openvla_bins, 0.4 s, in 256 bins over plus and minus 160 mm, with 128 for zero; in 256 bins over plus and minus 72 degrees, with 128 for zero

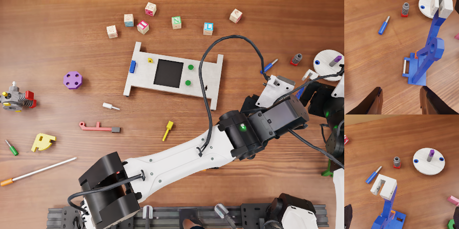R 378 -63 697, 22 -54 81, 96 26 -9, 95. L 241 -22 716, 45 -35 82, 85 43 -29, 37. Camera 886, -1 -30 -95

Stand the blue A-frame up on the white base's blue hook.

128 128 128 128 128 128 255 141 137 137 128 126 131 100
